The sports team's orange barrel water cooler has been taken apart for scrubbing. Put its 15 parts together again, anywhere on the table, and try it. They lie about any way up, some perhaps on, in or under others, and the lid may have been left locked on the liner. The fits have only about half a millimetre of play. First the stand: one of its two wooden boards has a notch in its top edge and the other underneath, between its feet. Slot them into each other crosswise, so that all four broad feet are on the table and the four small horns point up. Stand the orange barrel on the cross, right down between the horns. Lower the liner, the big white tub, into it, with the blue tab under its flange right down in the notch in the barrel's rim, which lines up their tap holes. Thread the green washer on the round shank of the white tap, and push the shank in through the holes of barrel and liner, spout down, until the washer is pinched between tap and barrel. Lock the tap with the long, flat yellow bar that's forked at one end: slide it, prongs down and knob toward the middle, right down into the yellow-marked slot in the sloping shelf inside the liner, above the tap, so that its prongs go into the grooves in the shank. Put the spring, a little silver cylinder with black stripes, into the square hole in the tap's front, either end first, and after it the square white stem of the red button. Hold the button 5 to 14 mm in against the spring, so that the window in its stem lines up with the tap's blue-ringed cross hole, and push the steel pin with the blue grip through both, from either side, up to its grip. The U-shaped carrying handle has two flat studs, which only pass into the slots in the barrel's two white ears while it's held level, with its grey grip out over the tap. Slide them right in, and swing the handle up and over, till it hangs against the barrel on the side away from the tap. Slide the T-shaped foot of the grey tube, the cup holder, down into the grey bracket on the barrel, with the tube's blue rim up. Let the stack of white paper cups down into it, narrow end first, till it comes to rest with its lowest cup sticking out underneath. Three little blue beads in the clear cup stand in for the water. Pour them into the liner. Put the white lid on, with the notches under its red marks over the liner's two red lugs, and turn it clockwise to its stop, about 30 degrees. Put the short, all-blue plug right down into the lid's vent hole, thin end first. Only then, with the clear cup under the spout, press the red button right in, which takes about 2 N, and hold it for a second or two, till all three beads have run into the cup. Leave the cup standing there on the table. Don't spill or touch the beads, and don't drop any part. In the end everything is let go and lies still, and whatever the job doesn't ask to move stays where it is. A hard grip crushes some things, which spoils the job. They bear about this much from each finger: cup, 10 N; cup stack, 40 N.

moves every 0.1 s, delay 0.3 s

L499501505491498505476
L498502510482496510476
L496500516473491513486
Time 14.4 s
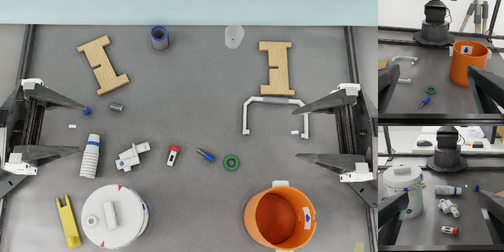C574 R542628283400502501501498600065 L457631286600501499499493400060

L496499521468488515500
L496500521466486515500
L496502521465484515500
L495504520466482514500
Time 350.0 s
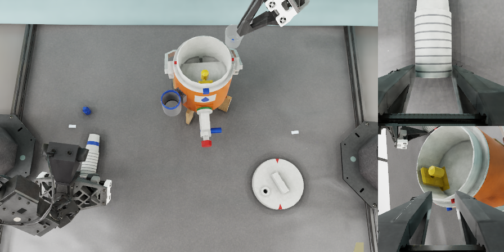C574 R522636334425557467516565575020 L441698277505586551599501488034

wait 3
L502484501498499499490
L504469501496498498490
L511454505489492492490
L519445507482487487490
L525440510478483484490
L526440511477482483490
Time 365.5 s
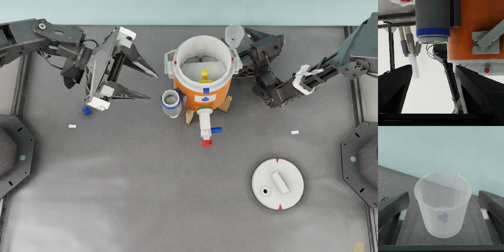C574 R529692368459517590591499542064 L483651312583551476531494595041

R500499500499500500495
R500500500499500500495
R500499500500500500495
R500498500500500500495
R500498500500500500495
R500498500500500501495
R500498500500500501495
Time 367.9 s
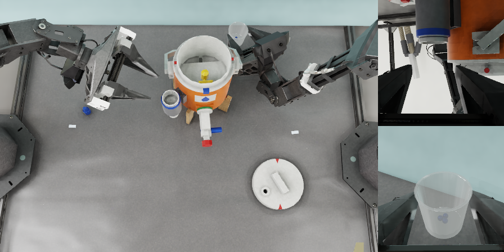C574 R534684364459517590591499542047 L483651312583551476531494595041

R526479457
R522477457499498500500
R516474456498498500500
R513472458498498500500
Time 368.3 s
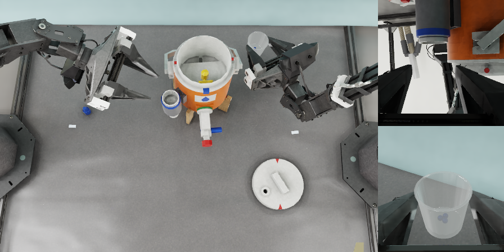C574 R544677350456517588590501544047 L483651312583551476531494595041

R506469460497497500500
R501469461497497499500
R494467465497498500500
R488466467497498500500
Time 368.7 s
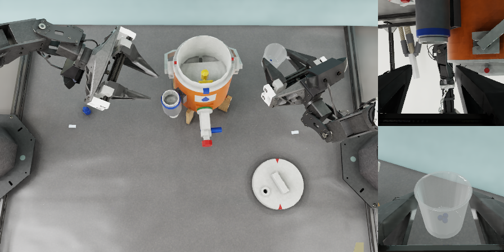C574 R548663336454517587588503547047 L483651312583551476531494595041

R477464473496498501500
R470463476496497501500
R463464483497497501500
R458466489498497501500
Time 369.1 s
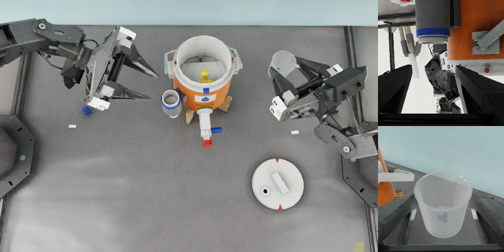C574 R545650326452518586587504548047 L483651312583551476531494595041

R452471496498497501500
R447475502498497501500
R446481511498497501500
R446484517
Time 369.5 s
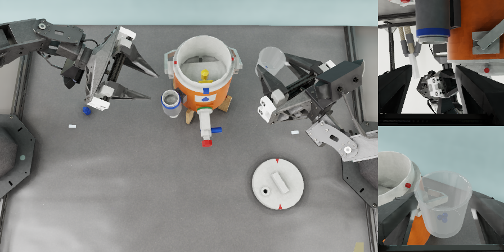C574 R534639323449519584586507551047 L483651312583551476531494595041

R450491510497503500500
R455495502495509501500
R460501492492514501500
R463503487490517501500
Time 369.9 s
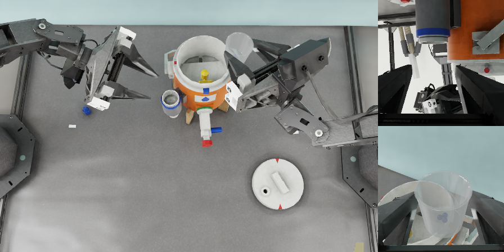C574 R518632328450521584586510550047 L483651312583551476531494595041

R466504484490517501500
R469504485491516501500
R478503489494509501500
R486501493498503501500
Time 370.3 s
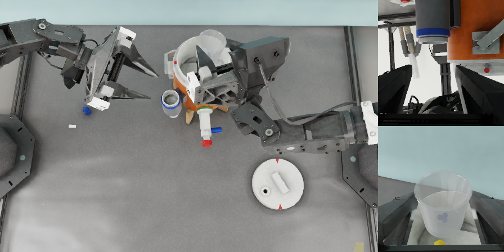C574 R507632326468530590594515529047 L483651312583551476531494595041

R491500496
R491501495
R491500495
R491501495
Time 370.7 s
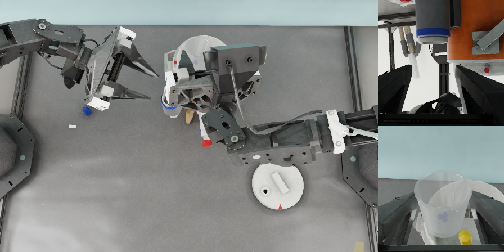C574 R504633324476534591597517519047 L483651312583551476531494595041

R493499497
R496499498
R498499500
hold
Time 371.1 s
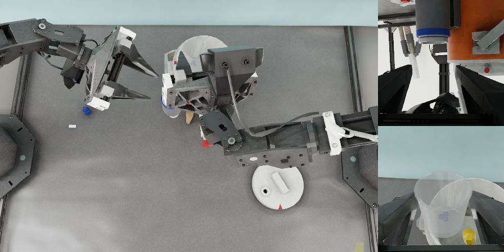C574 R502633324475534591596517520047 L483651312583551476531494595041

hold
hold
hold
hold
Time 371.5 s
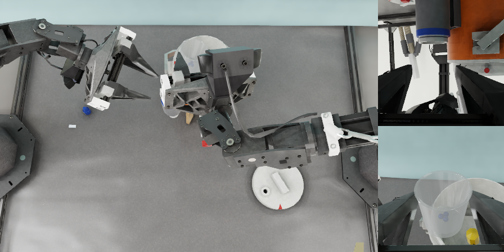C574 R502634323474535590596518520047 L483651312583551476531494595041

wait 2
R500501500490500505500
R500501499481500511500
R502498502473501517500
R503494504468502521500
R503497505466502522500
R503498505465501523500
R504501504465501523500
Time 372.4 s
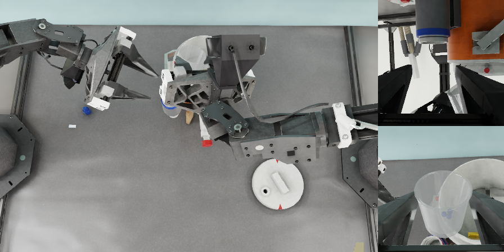C574 R501635322468553578592536514047 L483651312583551476531494595041

R505506504466501522500
R505509504469501519500
R505509504472500517500
R505507503474500516500
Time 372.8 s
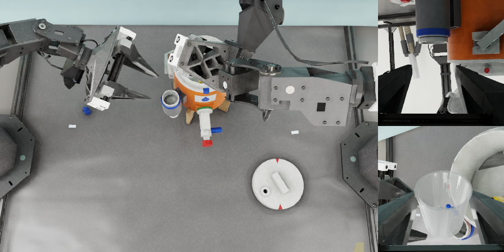C574 R501636324451570552579561492047 L483651312583551476531494595041

R505507503476501515500
R505504503477502514500
R504501503479502513500
R504499504480502513500
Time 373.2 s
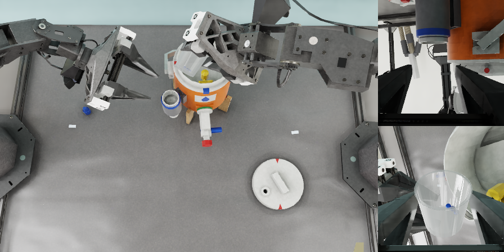C574 R502640325437572527566569470047 L483651312583551476531494595041

R504499504480502513500
R504499504480502513500
R504499504480502512500
R504498502486503508500
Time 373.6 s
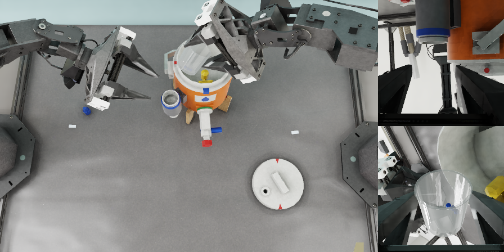C574 R503641326428568513558569457047 L483651312583551476531494595041

R503499501492503504500
R502501498496501502500
hold
R502501500
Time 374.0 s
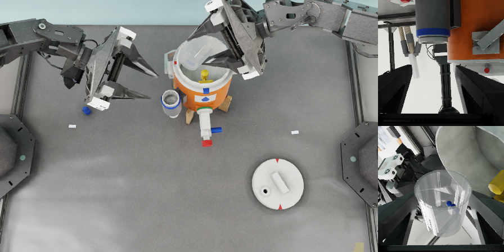C574 R503641327422562503551567446047 L483651312583551476531494595041

R503501501
R502500501
hold
hold
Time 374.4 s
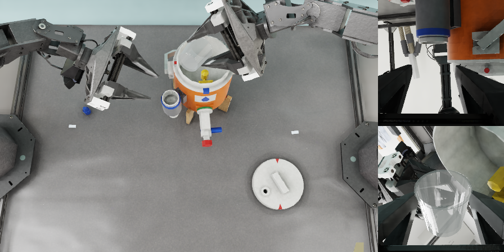C574 R504641327422562503550566444047 L483651312583551476531494595041

hold
hold
hold
hold
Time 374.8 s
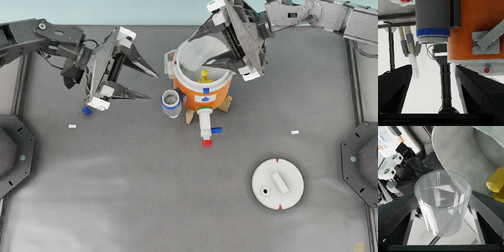C574 R504641327421562503550566444047 L483651312583551476531494595041

hold
hold
hold
hold
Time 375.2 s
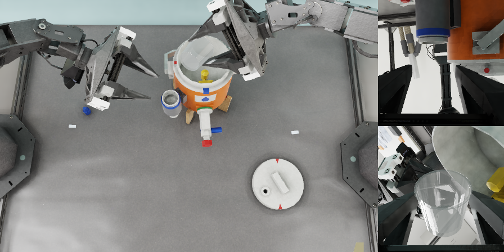C574 R504641327421562503550566444047 L483651312583551476531494595041

hold
hold
hold
hold
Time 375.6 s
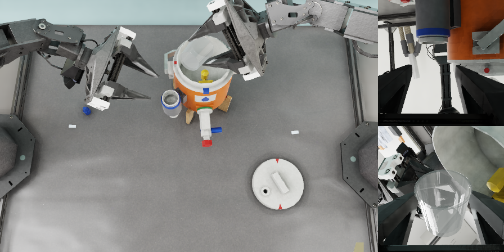C574 R504641327421562503550566444047 L483651312583551476531494595041

hold
hold
hold
hold
R499500497510500494500
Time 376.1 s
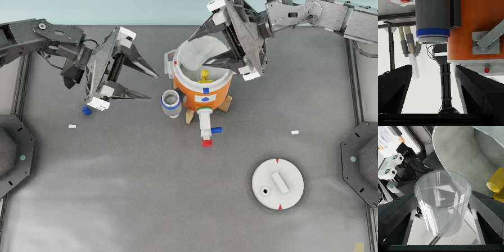C574 R504641327421562503550566444047 L483651312583551476531494595041

R498500495519500488500
R494496491528498484500
R493491493524497488500
R493490495529497486500
R495488498535499481500
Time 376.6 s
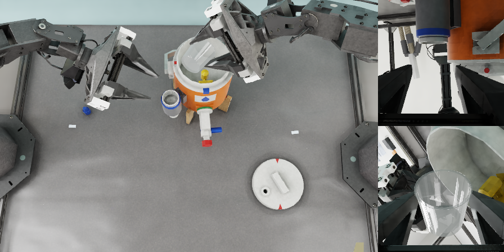C574 R505643326430570514557567453047 L483651312583551476531494595041

R492485494540498477500
R491485493542497476500
R493486497541499477500
R495488500541500477500
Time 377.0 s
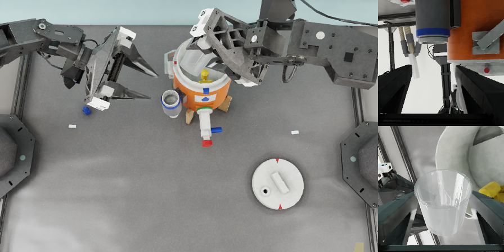C574 R504639324448573544575564483047 L483651312583551476531494595041

R496490500541500477500
R496491501540500478500
R496493501539500479500
R501494484531500483500
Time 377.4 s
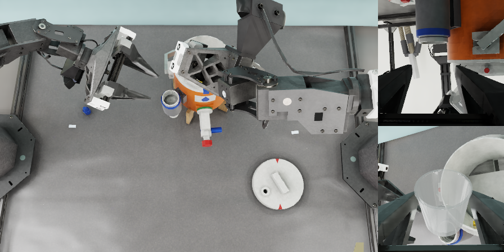C574 R503635323467557575591540510047 L483651312583551476531494595041

R506494466523499488500
R510498447515498492500
R513502440511498494500
R515510438509499495500
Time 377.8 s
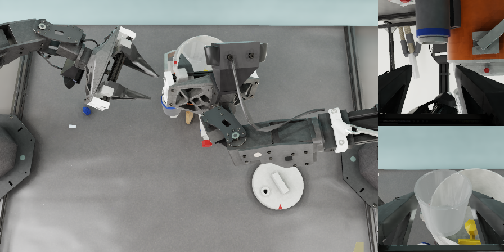C574 R504633317475535590597517520047 L483651312583551476531494595041

R517515437508500496500
R516528441508500496500
R515537445508500496500
R512549458507500496500
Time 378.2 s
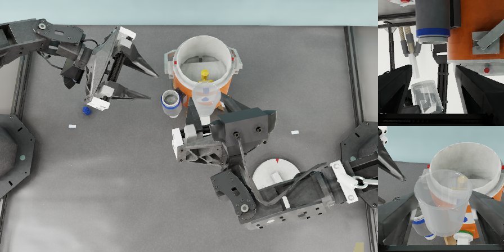C574 R509637295476529593597509522047 L483651312583551476531494595041

R510557468507500496500
R507560483507500497500
R505560493507500497500
R502554501505499497500
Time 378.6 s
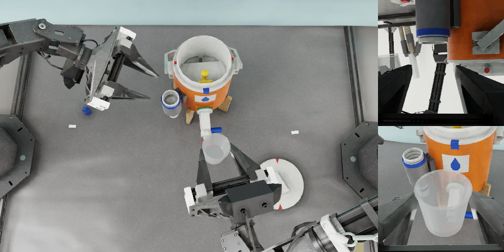C574 R513654280477524594597503523047 L483651312583551476531494595041

R501549504504499498500
R500545508504499499500
R498543512504500499500
R498539514504500499500
